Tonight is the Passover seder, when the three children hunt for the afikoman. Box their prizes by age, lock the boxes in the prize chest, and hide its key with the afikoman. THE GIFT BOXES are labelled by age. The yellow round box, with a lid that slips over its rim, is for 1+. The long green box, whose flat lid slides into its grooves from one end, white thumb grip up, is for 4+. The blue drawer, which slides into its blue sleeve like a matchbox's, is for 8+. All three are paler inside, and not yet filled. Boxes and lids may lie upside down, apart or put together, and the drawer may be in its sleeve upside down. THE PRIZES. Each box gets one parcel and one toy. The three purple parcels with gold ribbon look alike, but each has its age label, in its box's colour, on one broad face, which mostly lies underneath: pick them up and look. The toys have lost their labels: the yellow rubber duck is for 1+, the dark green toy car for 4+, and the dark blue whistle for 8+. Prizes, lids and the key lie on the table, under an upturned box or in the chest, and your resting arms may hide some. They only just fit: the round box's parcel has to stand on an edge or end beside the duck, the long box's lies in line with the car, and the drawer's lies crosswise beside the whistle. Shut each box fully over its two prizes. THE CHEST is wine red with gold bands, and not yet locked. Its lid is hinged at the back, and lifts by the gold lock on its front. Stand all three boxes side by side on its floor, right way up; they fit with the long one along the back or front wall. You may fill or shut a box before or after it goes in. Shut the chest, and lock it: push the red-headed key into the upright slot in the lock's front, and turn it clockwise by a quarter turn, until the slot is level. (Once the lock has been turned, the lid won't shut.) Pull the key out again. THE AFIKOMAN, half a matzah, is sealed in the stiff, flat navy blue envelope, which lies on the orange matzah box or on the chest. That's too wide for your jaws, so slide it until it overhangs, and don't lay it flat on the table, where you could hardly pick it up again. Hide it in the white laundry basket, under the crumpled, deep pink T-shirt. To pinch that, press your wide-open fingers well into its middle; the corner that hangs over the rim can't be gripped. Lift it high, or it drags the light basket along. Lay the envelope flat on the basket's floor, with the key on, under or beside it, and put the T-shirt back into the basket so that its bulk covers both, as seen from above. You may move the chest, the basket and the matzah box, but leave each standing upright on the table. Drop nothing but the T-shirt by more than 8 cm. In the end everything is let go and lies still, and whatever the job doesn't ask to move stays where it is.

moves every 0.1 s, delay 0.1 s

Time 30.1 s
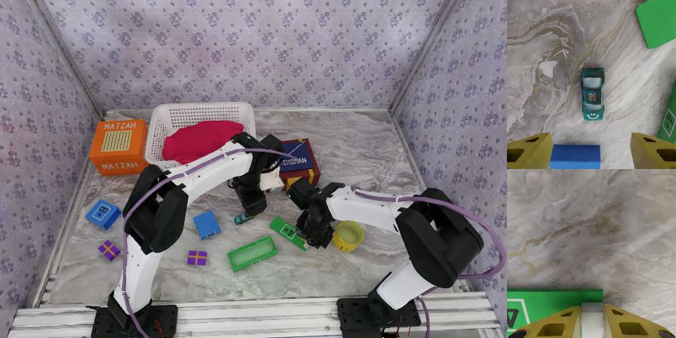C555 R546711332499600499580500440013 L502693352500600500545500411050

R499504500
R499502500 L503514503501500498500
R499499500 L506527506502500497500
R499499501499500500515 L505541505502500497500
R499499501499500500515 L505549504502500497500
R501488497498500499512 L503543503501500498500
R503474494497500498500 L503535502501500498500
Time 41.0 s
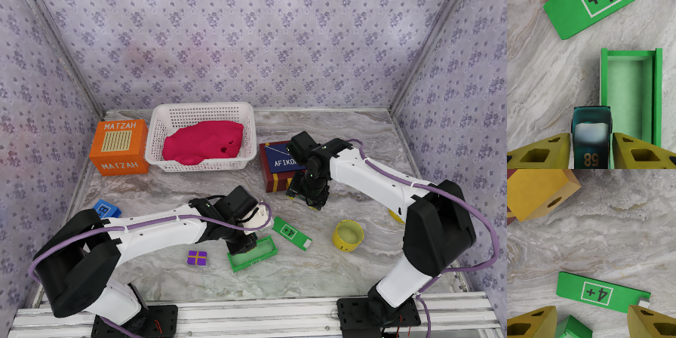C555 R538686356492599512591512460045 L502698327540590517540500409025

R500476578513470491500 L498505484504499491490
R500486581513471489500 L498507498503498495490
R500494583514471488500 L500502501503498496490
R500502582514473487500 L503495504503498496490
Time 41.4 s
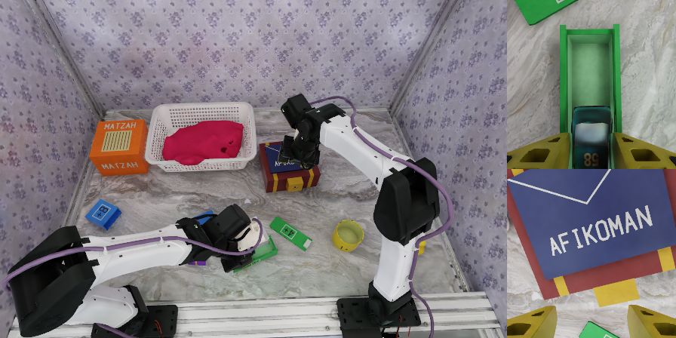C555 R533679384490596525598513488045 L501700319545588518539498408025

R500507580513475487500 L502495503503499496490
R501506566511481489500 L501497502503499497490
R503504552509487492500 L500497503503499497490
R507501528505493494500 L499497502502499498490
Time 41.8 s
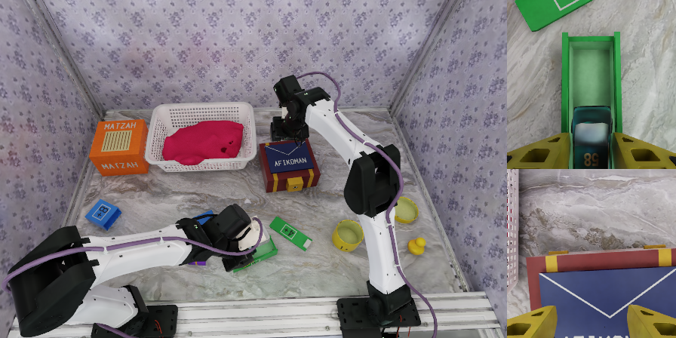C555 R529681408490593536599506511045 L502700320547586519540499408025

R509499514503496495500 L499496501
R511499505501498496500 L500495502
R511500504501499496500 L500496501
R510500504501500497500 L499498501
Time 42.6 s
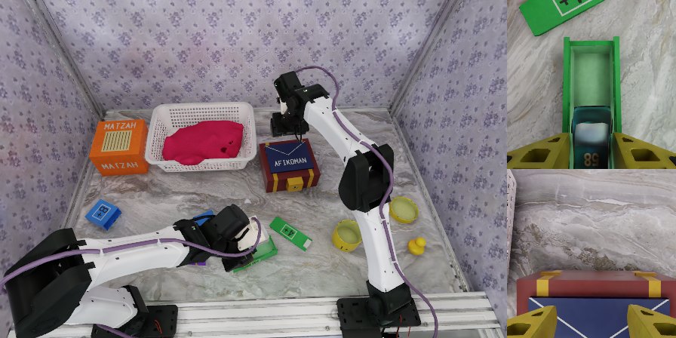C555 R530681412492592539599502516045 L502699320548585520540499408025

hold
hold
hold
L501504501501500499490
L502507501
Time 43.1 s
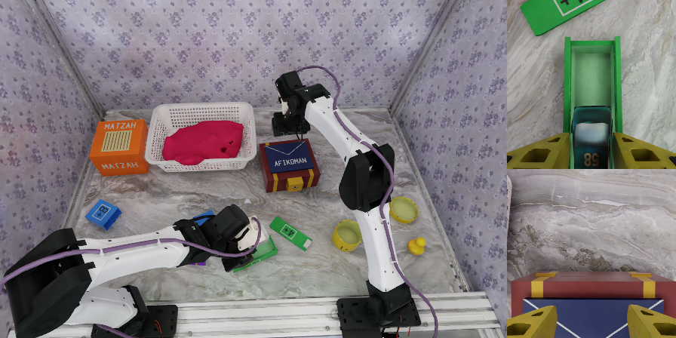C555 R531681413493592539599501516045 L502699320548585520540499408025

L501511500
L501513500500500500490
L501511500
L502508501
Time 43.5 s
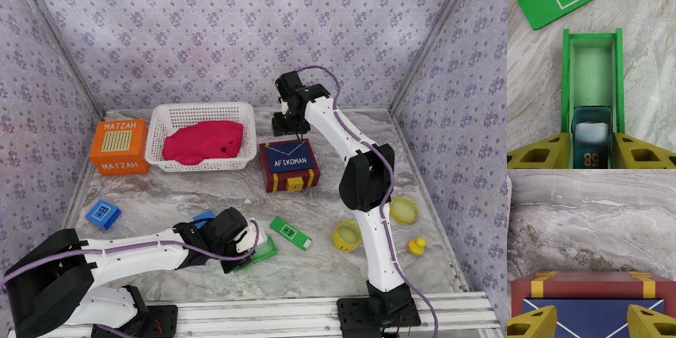C555 R531681413493592539599501516045 L501701320549585521540500408025

L501507500
L499507499
L497508498
L497507498
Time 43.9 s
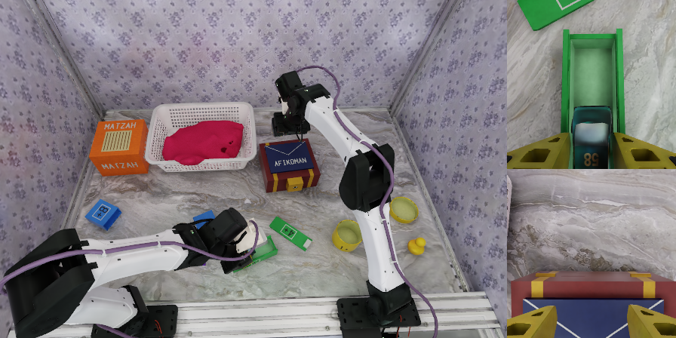C555 R531681413493592539599501516045 L501701320549585521540500408025

L498506499
L499504500
L500503500
L500503500
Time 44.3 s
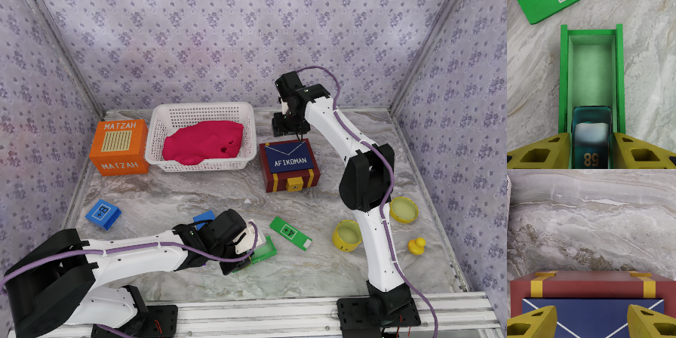C555 R531681413493592539599501516045 L501702319548585521540500408025

L500503500
L500503500
L500503500
L500503500
L500502500
L500503499
L500502499
hold
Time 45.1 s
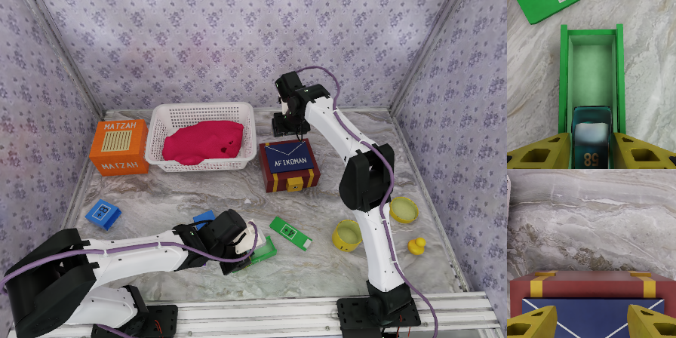C555 R531682413493592539599501516045 L501702319548585521540500408025

hold
hold
L500501500500500500514
L500501500500500500508
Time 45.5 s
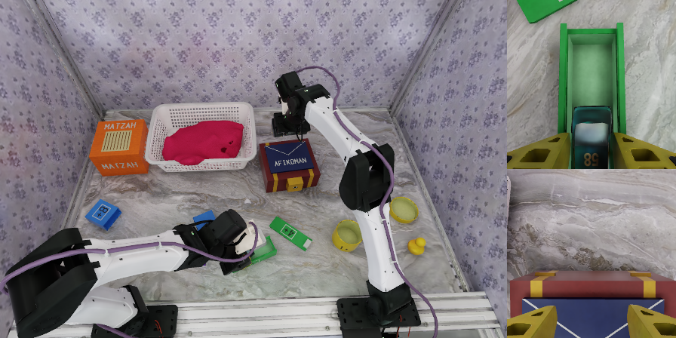C555 R531682413493592539599501516045 L501703319548585521540500408025

L500500500500500500505
hold
hold
hold
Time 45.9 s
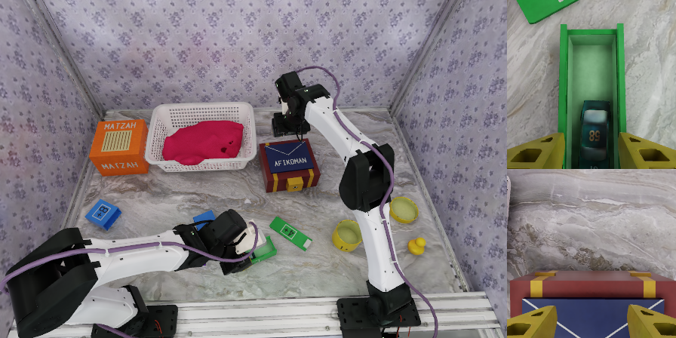C555 R531682413493592539599501516045 L501703319548585521540500408033

hold
L490495495498501503500
L481490489497501505500
L474475486497501505500
L470461486498501503500
L477456492500501500500
L485457496502501498500
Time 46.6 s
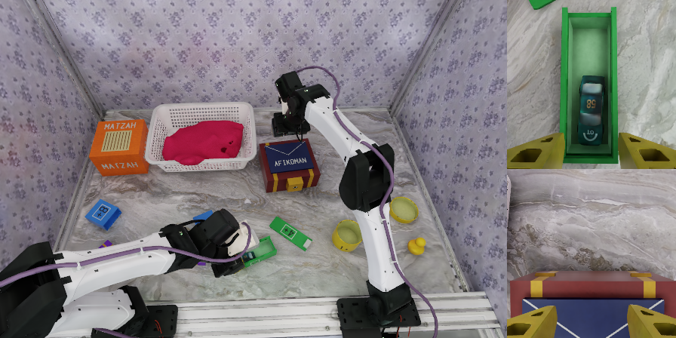C555 R531681413493592539599501516045 L496698316546586520541499409033

L492471496
L494483496
L495490497
L497490498
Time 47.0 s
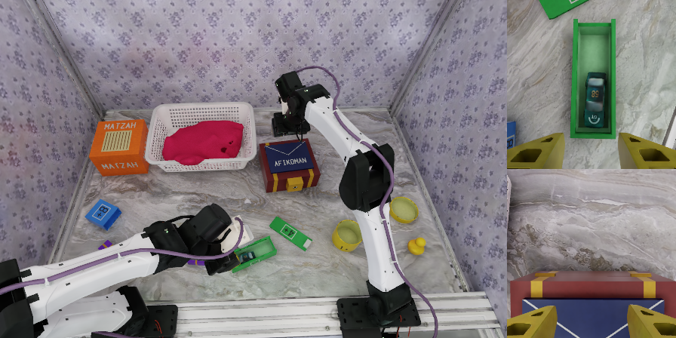C555 R531681413493592539599501516045 L493690316547585522542500409033

L499489499
L500488499
L501489499
L501492499
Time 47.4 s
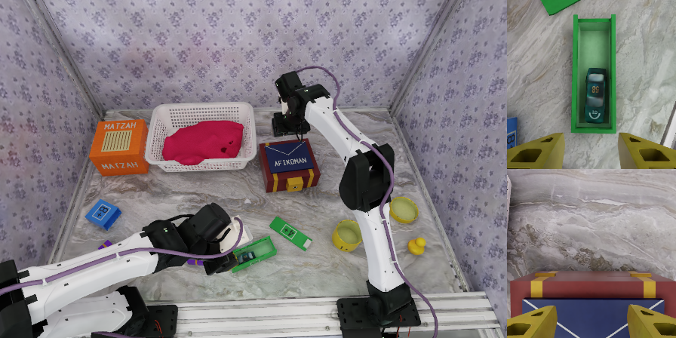C555 R531681413493592539599501516045 L492689316547586521541500409033

L500496499
hold
hold
hold
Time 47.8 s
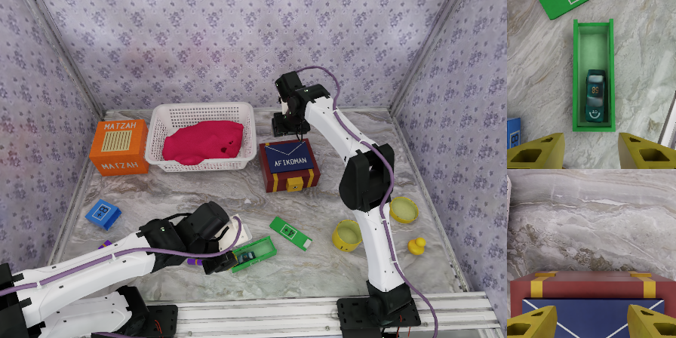C555 R531681413493592539599501516045 L492688316547586521540500408033

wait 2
R500512501496500500500
R500524502492499499500
R499532505491499499500
R500542505489499498500
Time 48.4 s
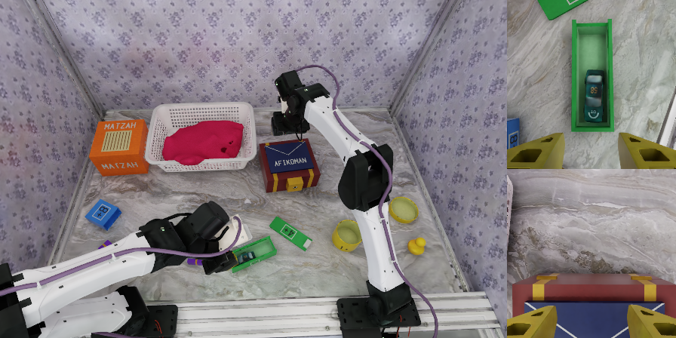C555 R530682415493592540599501516045 L492687315548585521540500408033

R503543499488499497500
R505537496490500498500
R506524495492500498500
R506516495494500499500
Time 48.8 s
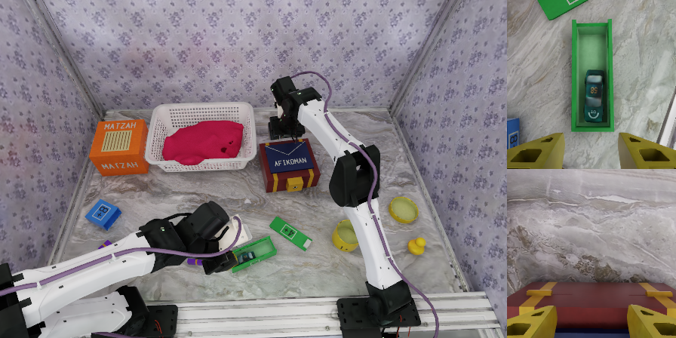C555 R529690416494594534599501516045 L492687315548585521540500408033

R506516496494500499500
R506516496494500499500
R506516496494500498500
R506516496494500498500
R505514496495500498500
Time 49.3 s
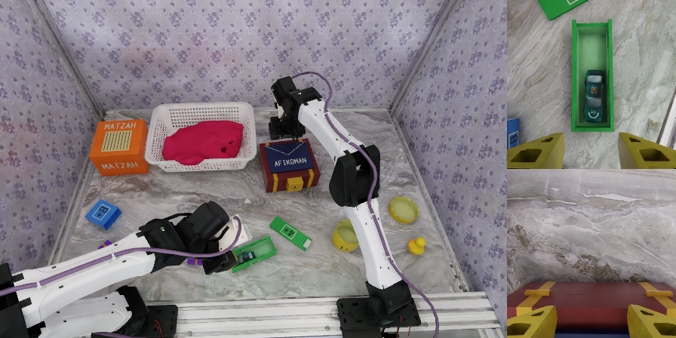C555 R529691416494594533599501516045 L492687315548585521540500408033

R503510496496499499500
R501503497
hold
hold
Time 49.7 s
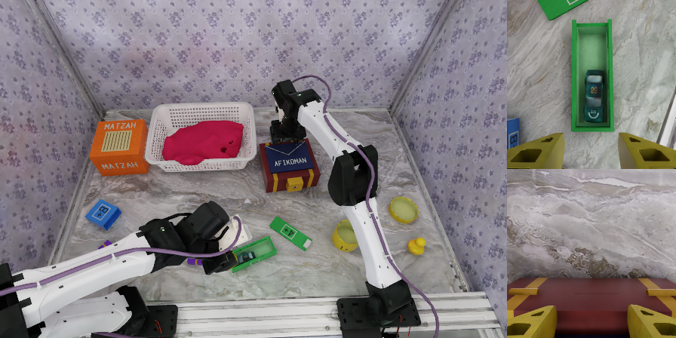C555 R531694415495596529599501516045 L492687315548585521540500408033

hold
R500501497499500500500
R501503493497500500500
R502503485494500499500
R504504477490500498500
R504504472488500498500 L515493512510514490511
R505504466485500498500 L530486524520528481511
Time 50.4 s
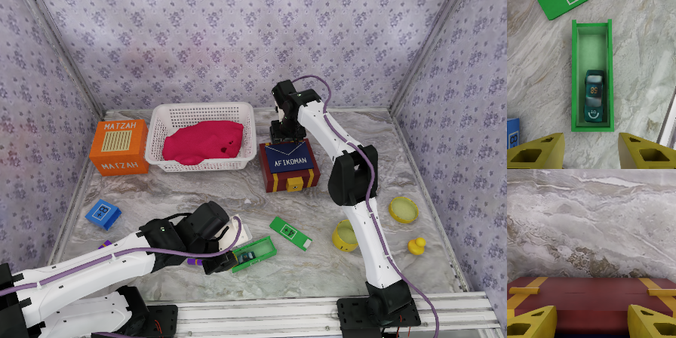C555 R531694414495596528599501516045 L492687316548585521539500408036

R506504462483500498500 L537486540534539475506
R506504459482501497500 L537494546544546474500
R505504459482501497500 L533503545550545478500
R505504461483501497500 L532501543554543479500
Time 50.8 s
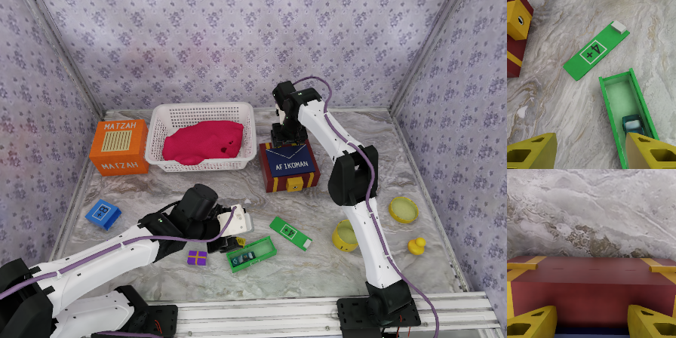C555 R532694409495598520598501517045 L499684330571566525515521403044

R504504464485501498500 L531495539559540480500
R503504466487502498500 L529493537561537480500
R503504464487502498500 L526496534564533483500
R504504462487502498500 L524498532565530484500
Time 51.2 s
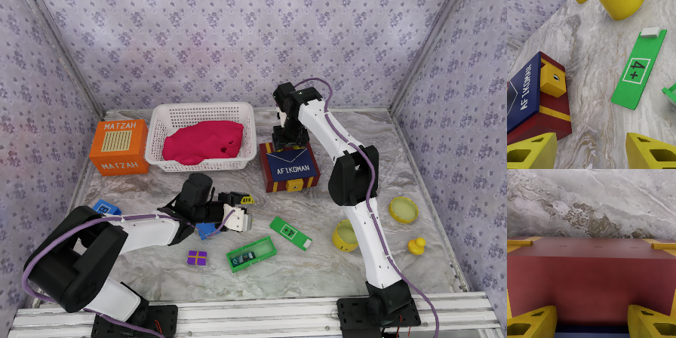C555 R533695405496599514598501517045 L506689346587542525491564424044

R505504462487502498500 L523498533564527486500
R504504462487502498500 L522496535563523487500
R504504462487502497500 L517499527549517491500
R504504461487502497500 L512507518534512495500
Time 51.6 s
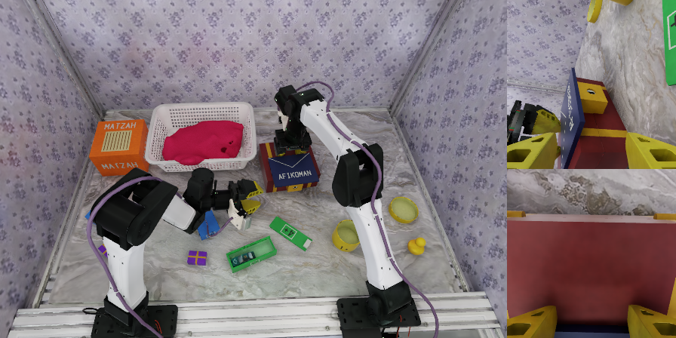C555 R534695401497599510599501517045 L512692359596520520486595473044

R503504465488502497500 L505508505519508497500
R502504469489502497500 L501510499510505499500
R501504473491501498500 L498513494503503501500
R500504473491501498500 L498514494
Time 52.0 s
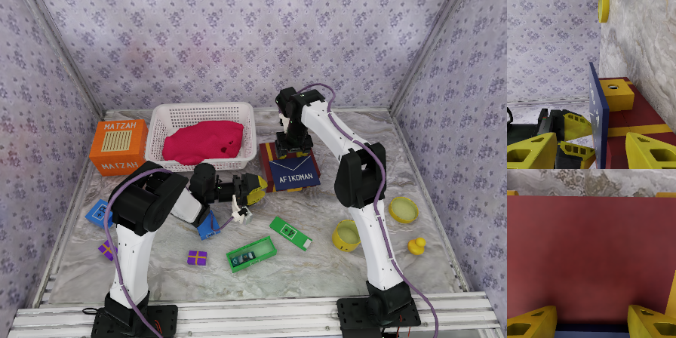C555 R535695398497600507599501517045 L515690364598512517489599496044

R501501473490501497500 L498515495
R501497474490501497500 L498516495
R501493475490501497500 L498515495
R500490479493502497500 L498512496
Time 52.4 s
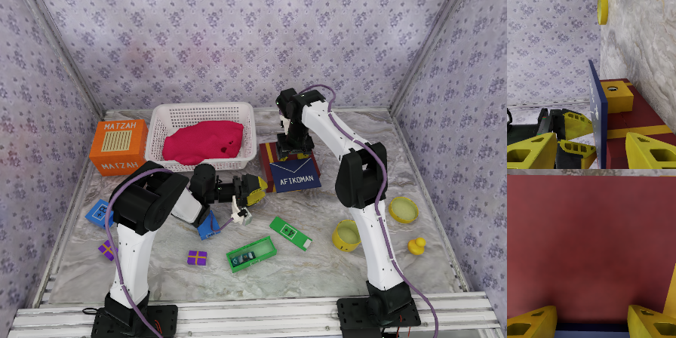C555 R536694395498600503599501517045 L515692363598512516488599498044

R498479488498502499500 L498507497
R497470493502502499500 L498504497
R495461499506501500500 L498504497
R494459501508501501500 L499503498
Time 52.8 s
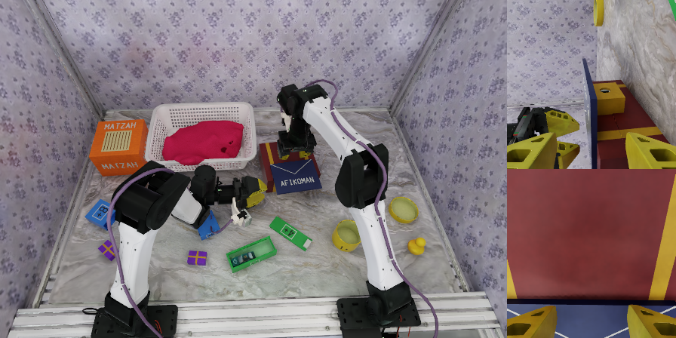C555 R536690394499600502599501517045 L515693363598512515488599497044

R496472497505501500500
R498484493
R499490492
R499490493
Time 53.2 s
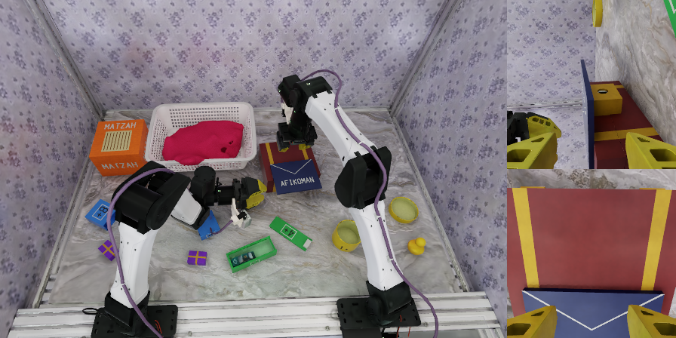C555 R535682396496600508598503517045 L514694362598513515487599497044

R498490493
R498490493
R499490494
R500490496
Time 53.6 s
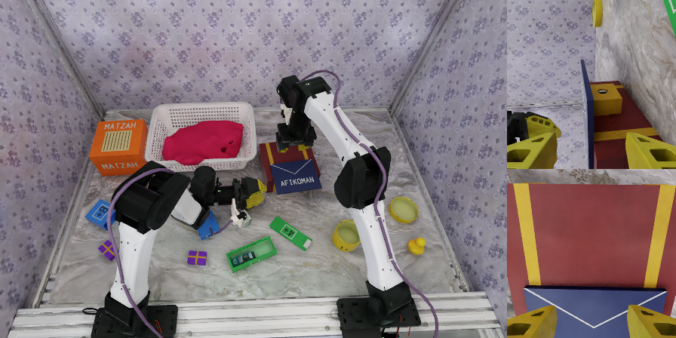C555 R534682395496600508599502517045 L514694362598513515487599497044

R503490498
R503493499
R502497500
R501500500
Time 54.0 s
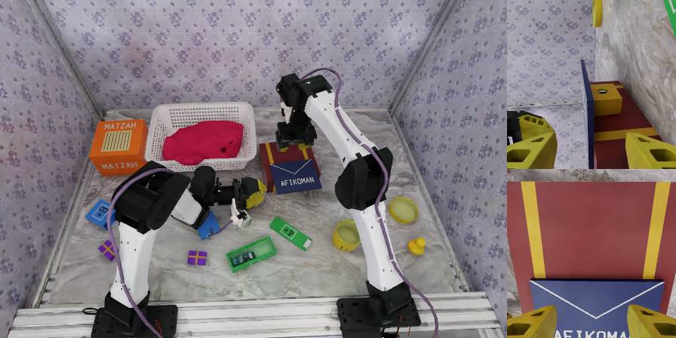C555 R534679394497600509599502516045 L514694362598513515487599497044

R501502500
R501502500
hold
hold
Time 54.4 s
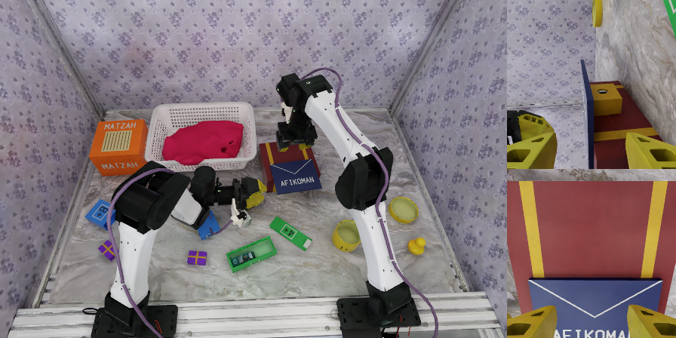C555 R534680394497600509599501516045 L514694362598513515487599497044

hold
L505501502500499500500
L509502504
L514502506
L518498509
L522494509502498499500
L523494508501497499500
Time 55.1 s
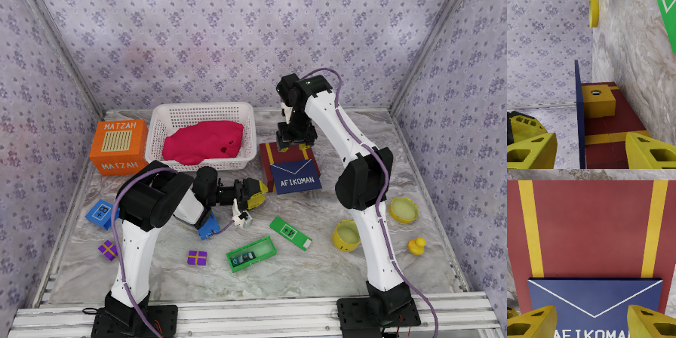C555 R534680394497600509599501516045 L516696363598513514487599496044

L522497509500497499500
L521498510499496499500
L521498511499496499500
L522497510499496499500
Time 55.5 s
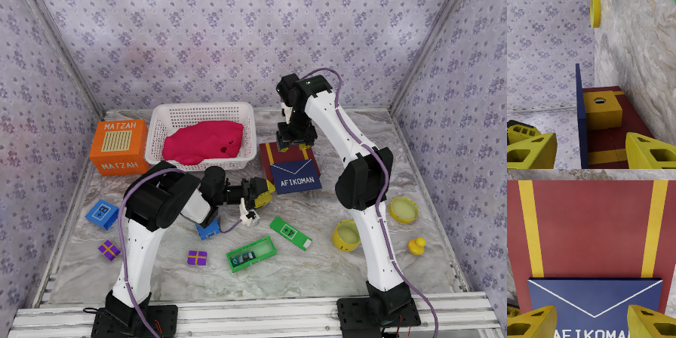C555 R534680394497600509599501516045 L521696364598513515487599498044

L522496509499497499500
L522496508
L516496507
L511497506498498500500
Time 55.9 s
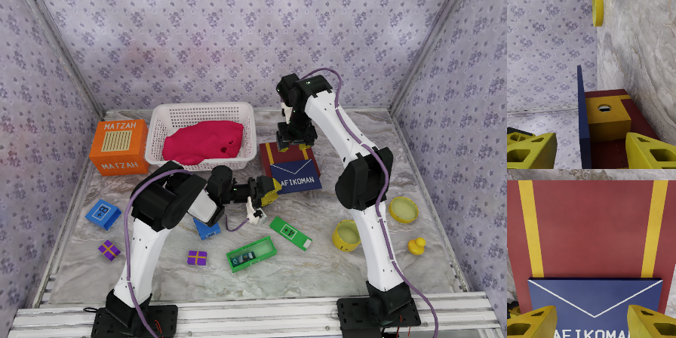C555 R534680394497600509599501516045 L525696365598512515488599500044

L508499506497497500500
L507499506497497500500
L507499505497498500500
L507498505498498500500
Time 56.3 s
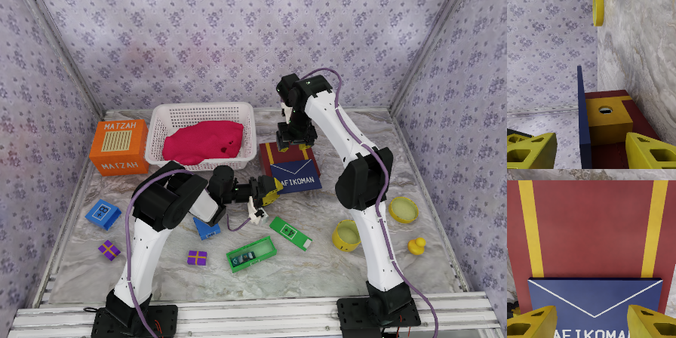C555 R534680394497600509599501516045 L527696366598512515488599499044

L506498504
L504500502
L502501501
hold
